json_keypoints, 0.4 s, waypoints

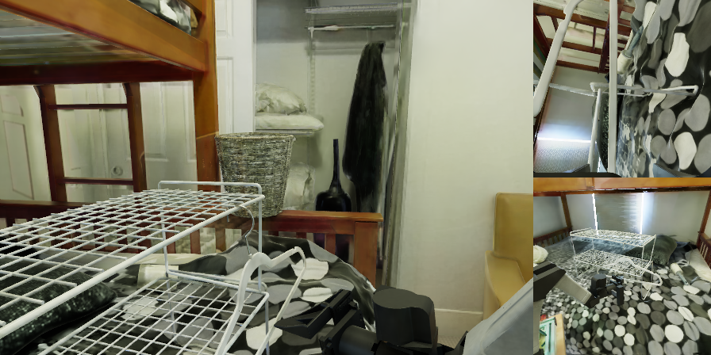R 477 239 150, 96 21 -15, -10 -24 -97, 67. Camera 58 520 512, 85 -50 -18, -50 -86 0
{"arm": {"points": [360.8, 213.3, 168.3, 481.0, 249.4, 192.0, 472.1, 228.5, 107.6]}}

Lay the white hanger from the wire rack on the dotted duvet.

{"arm": {"points": [380.5, 225.6, 173.1, 500.0, 259.7, 202.5, 494.0, 242.1, 117.0]}}
